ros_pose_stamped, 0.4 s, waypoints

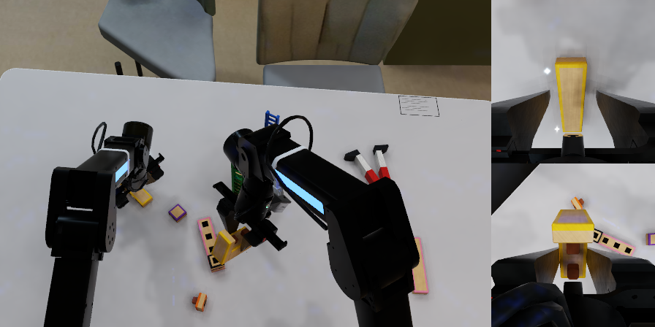R 323 -14 190, -29 25 -92, 77 64 -7, 31. L 527 229 17, 17 17 -97, -68 73 1, 59. Camera 6 -11 1023, 50 -2 -86, -4 -100 1
right_pose: {position: {x: 0.3227, y: -0.0140, z: 0.1903}, orientation: {x: -0.424, y: -0.884, z: -0.052, w: 0.188}}
right_gripper: {position: 0.0314}
left_pose: {position: {x: 0.5267, y: 0.2289, z: 0.0174}, orientation: {x: -0.362, y: 0.924, z: 0.050, w: 0.114}}
left_gripper: {position: 0.0585}

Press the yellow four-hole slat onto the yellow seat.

right_pose: {position: {x: 0.3226, y: -0.0140, z: 0.1901}, orientation: {x: -0.424, y: -0.884, z: -0.051, w: 0.189}}
right_gripper: {position: 0.0000}
left_pose: {position: {x: 0.5285, y: 0.2291, z: 0.0147}, orientation: {x: -0.362, y: 0.924, z: 0.049, w: 0.114}}
left_gripper: {position: 0.0000}
